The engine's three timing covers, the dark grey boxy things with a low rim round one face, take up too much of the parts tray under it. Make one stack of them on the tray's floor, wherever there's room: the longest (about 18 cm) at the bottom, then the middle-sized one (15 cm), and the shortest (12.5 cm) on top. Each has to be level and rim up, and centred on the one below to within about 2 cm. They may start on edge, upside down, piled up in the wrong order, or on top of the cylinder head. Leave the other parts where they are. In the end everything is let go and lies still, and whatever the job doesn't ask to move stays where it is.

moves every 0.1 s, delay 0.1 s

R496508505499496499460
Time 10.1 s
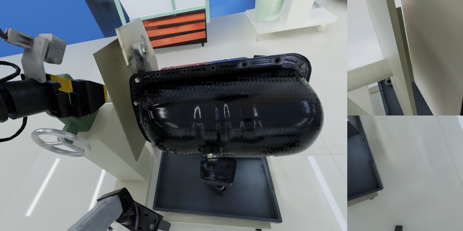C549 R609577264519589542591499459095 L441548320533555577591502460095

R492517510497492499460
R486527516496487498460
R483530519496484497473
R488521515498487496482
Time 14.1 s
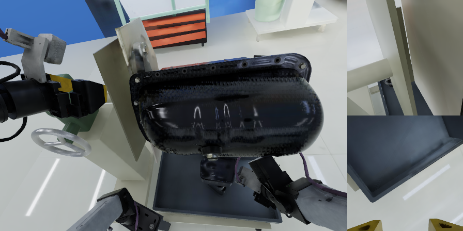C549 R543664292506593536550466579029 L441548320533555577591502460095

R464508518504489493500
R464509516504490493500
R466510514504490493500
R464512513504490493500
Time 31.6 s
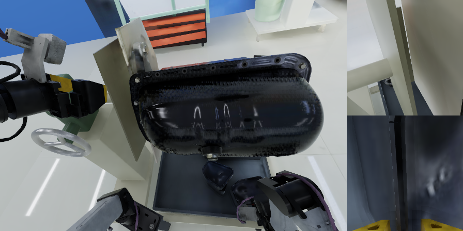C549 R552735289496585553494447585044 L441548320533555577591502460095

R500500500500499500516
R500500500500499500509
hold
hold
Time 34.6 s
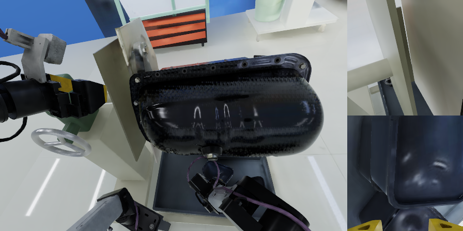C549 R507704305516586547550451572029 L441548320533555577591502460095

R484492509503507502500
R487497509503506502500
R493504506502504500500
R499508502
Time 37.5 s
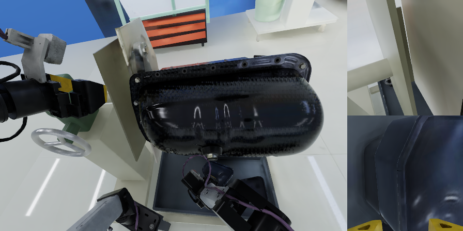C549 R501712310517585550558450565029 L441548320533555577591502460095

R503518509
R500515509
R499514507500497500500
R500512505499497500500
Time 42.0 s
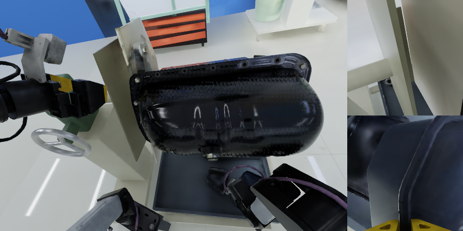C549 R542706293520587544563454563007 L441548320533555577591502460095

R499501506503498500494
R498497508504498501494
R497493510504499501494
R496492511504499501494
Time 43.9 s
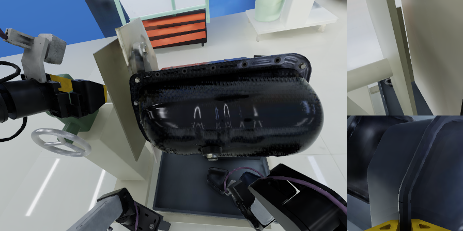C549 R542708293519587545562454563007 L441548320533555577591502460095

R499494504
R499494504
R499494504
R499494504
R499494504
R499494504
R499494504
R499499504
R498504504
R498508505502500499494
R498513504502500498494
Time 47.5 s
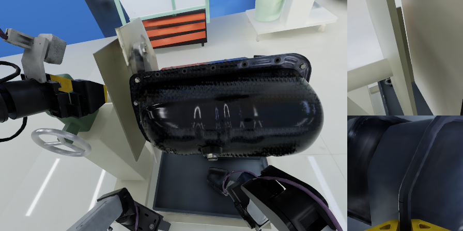C549 R541716295520585548562451561007 L441548320533555577591502460095

R502507494
R502507494
R502507494
R502507494
R501507494
R501506494
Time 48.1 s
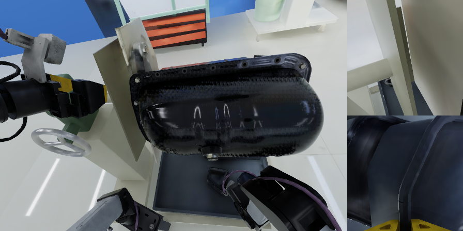C549 R541716295521584549561449561007 L441548320533555577591502460095

R502506494
R502505494
R502505494
R502505494498500500540
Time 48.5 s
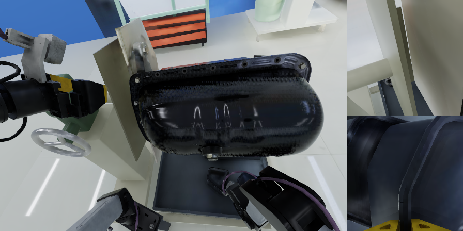C549 R541716295521584550561449560007 L441548320533555577591502460095

R502505494498500500540
R501505493497500500540
R501507491496499501516
R500508490495499501509
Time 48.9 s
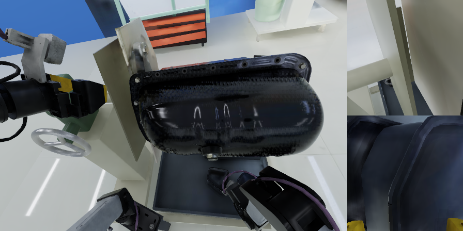C549 R542716296522583551561447559055 L441548320533555577591502460095

R500508490495499501500
R500508490495499501500
R500508490495499501500
R500508490495499501500
R500495490495499501500
R500481490495499501500
R493467492496498502500
R483453500498497504500
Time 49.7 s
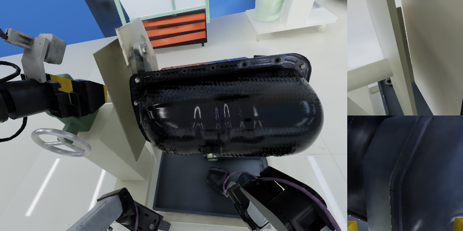C549 R544713293524584549560448560060 L441548320533555577591502460095

R467468509502496507500
R459490508503495507500
R463510501500495506500
R465519499501495504500
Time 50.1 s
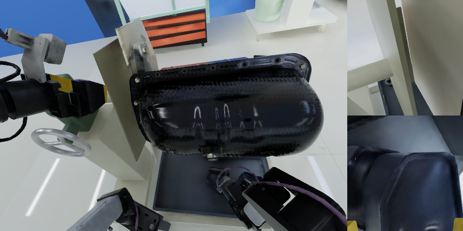C549 R533704299517581556560447559060 L441548320533555577591502460095

R467523501502496503500
R473520502503497502500
R468516503503497505469
R466514503503496507469
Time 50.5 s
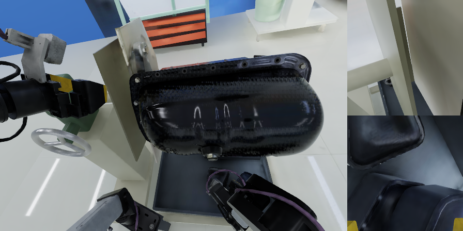C549 R522710300512579560558445561053 L441548320533555577591502460095

R473511502502497507483
R475516500500497507500
R478519499499497507500
R481519499498497506500
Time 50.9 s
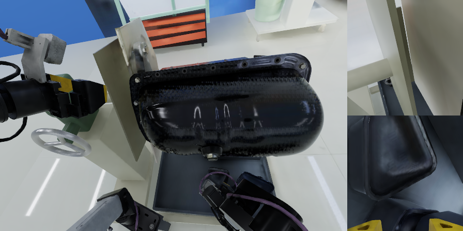C549 R514712303506577564558445560029 L441548320533555577591502460095

R484521498497497506500
R488520498497497505500
R489520499497498505500
R491518497497498504500
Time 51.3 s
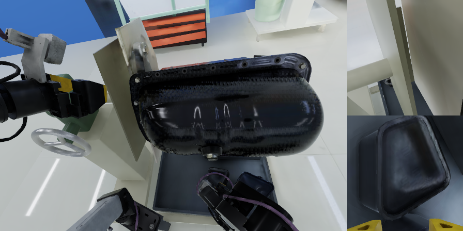C549 R509718304503576565559446560029 L441548320533555577591502460095

R493516497496498504500
R494514497496498504500
R495515497496498503500
R496515497497498503500
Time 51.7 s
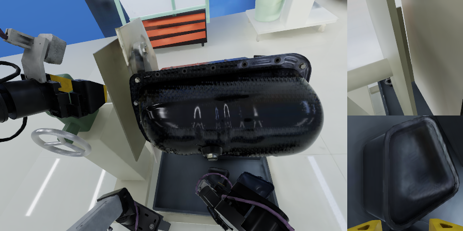C549 R508720305502576565560447560029 L441548320533555577591502460095

R498516496496498503500
R499513495496498502500
R498510496496498502500
R498507496497498502500
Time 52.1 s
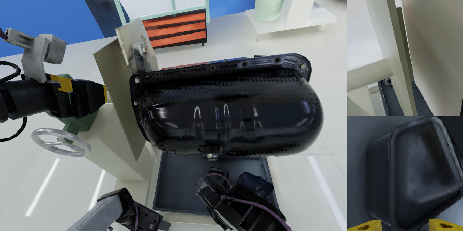C549 R508723305501576565560447561029 L441548320533555577591502460095

R498506496497499502500
R499507495496499502500
R500507495496499502500
R500507495496499502500
R500507495496499502500
R499507495496499502500
R499507495496499502500
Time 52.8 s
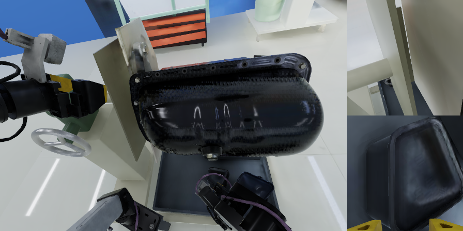C549 R507723305501576565560448561029 L441548320533555577591502460095

R500507495497499502500
R500507495497499501500
R500506495497499501500
R500506496497499501500
R501506496497499501500
R500506496497499501500
R500506496497499501500
R500506496
R500505496
R500506496
R500505496
R501506496
R500506496
R500506496
R500506496
R500512501
R499519505497500501500
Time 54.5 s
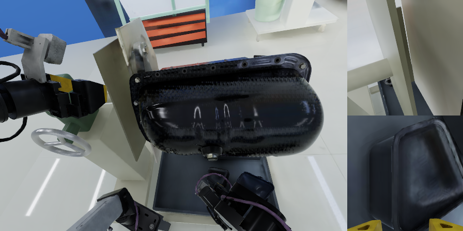C549 R507723305499576564560449561029 L441548320533555577591502460095

R499524508
R502525508497501500500
R504523508497501499500
R503521507497501499500
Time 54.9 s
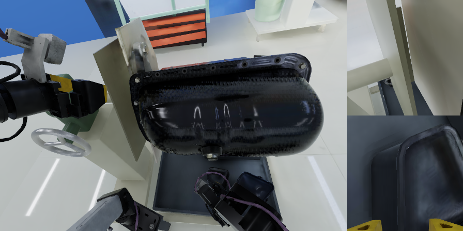C549 R506730310499576565562449560029 L441548320533555577591502460095

R503516504497500499500
R502513502497500499500
R503512501497500499500
R502513501497499499500
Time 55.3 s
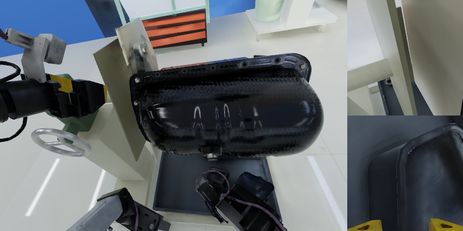C549 R505733312500576565562449560029 L441548320533555577591502460095

R503512501497499499500
R503512500497499499500
R503512501497499499500
R502511501497499499500
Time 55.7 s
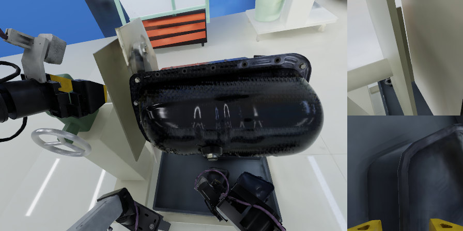C549 R505736313500576565563450560029 L441548320533555577591502460095

R502509499497499499500
R503506498497498498500
R503505497497498498500
R503505497498498499500
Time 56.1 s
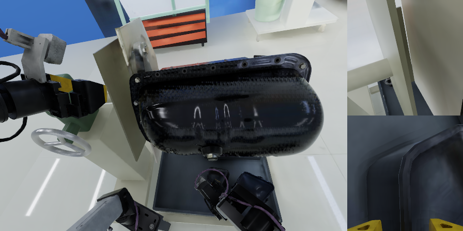C549 R505737314500577564563450560029 L441548320533555577591502460095

R502504497
R502504497
R502504497
R502504497
R502504498
R502504498
R502503498
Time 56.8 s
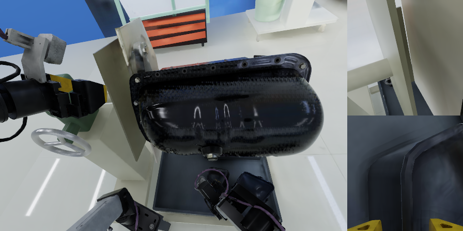C549 R505737314500577564562450561029 L441548320533555577591502460095

R501502498
R501502499
R501502499
R501501499
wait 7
R501502500
R500503501
R501503501
R500502501
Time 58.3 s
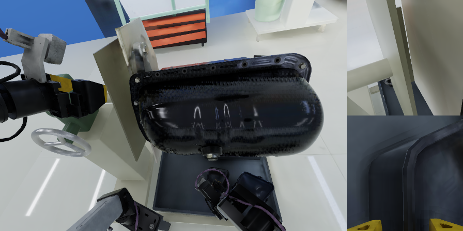C549 R506738313500578563561450561029 L441548320533555577591502460095

R498500502
R497499503
R497499503
R497499503
R498499502500500500471
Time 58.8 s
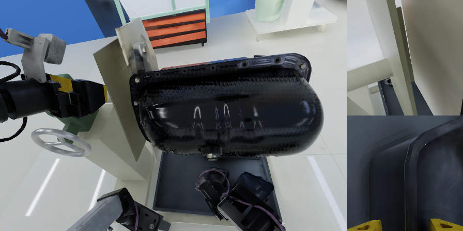C549 R506739313500578563561450562029 L441548320533555577591502460095

R498499502500500500471
R498500500499500500490
R499503497498500500494
R499503497498500500494
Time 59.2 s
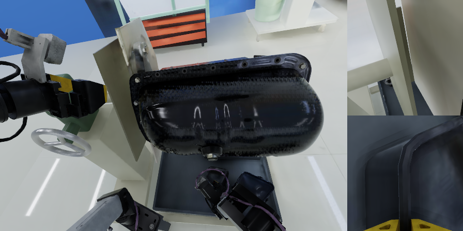C549 R506738315500577564561449560007 L441548320533555577591502460095

R499503497498500500494
R499491497
R498479497
R499462498
R496446502499501500494
R486429512504505502494
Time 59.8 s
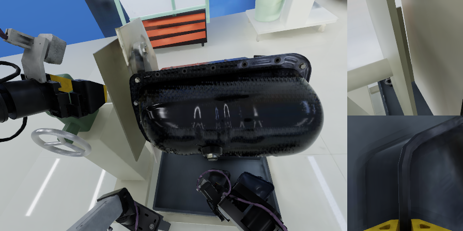C549 R509737310502580559560451564007 L441548320533555577591502460095

R479434523509505504494
R474424531514509505494
R477438529514507505494
R479432524514511504494
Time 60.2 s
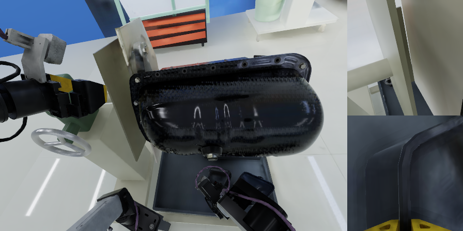C549 R507724310503581558562453563007 L441548320533555577591502460095

R479424524516514504494
R483432522515513503494
R481421525517514505494
R485433525516511505494
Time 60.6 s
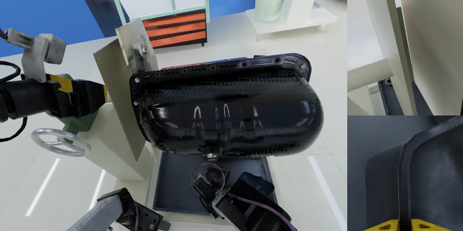C549 R504716310507579560566451557007 L441548320533555577591502460095

R489426523516513505494
R494418523516515505494
R495427520514513504494
R495418522516513506494
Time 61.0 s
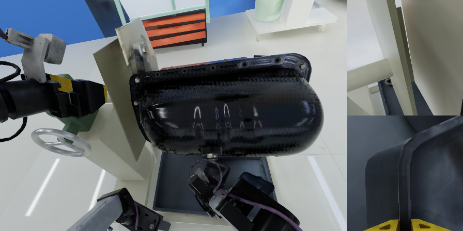C549 R503703312511577563572450548007 L441548320533555577591502460095

R505417519515515506494
R507430515513513504494
R514428514513515504494
R524439510512517503494
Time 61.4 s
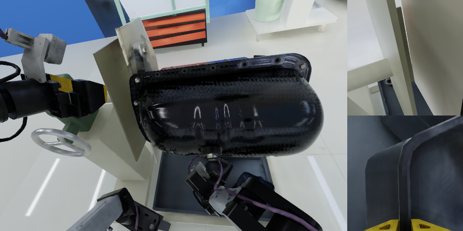C549 R504691313513575565577451541007 L441548320533555577591502460095

R536447502509520501494
R535454504509519500494
R538461504508519499494
R539465501507518498494
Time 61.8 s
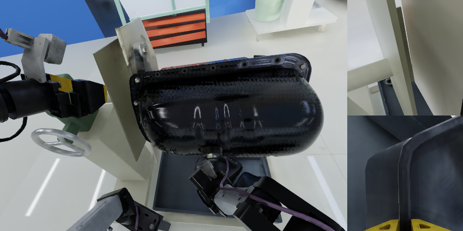C549 R514685309523576561582451530007 L441548320533555577591502460095

R536466500507516498494
R538465500506516498494
R539465500506517499494
R531465503507514499494
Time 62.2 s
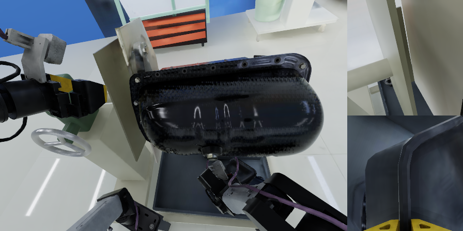C549 R526685304532578553584451522007 L441548320533555577591502460095

R532469502506514500494
R530473500505512500494
R524475501505510500494
R519481502505508500494
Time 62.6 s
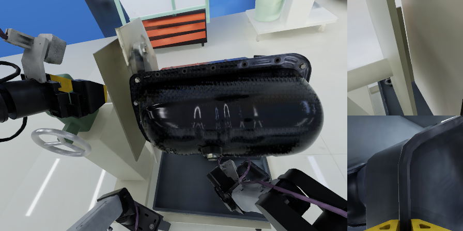C549 R536684301538580547586451514007 L441548320533555577591502460095

R513485505506507501494
R510488505506506501494
R508488506506505501494
R506490507507504501494
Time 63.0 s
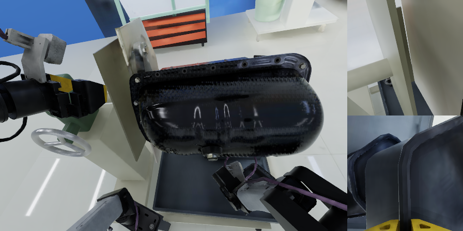C549 R539686300539581544587452512007 L441548320533555577591502460095

R505492507507504500494
R504493507507503499494
R504495507506503499494
R505498506505503498494
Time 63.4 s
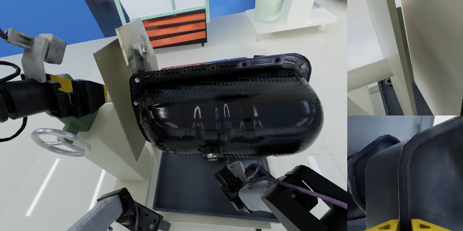C549 R539686300538581545588454509007 L441548320533555577591502460095

R506500504505503498494
R505497505505503498494
R504492507506503498494
R504490508506502498494
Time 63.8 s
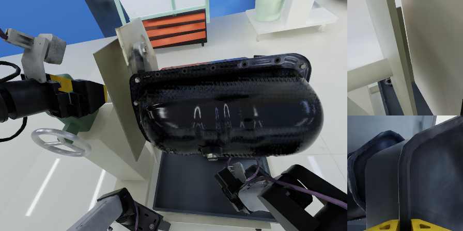C549 R540689299538582544588454510007 L441548320533555577591502460095

R504489508506502498494
R504489507506502498494
R504490506505502497494
R505490506505502497494
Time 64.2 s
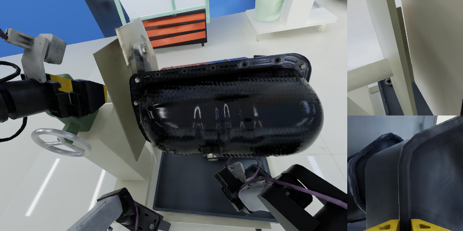C549 R540689300538581544589454509007 L441548320533555577591502460095

R505490505505502497494
R505490505505502497494
R505490505505502497494
R505490505505502497494
R505490505505502497494
R505490505504502497494
R504490505504502497494
R503490505504502498494
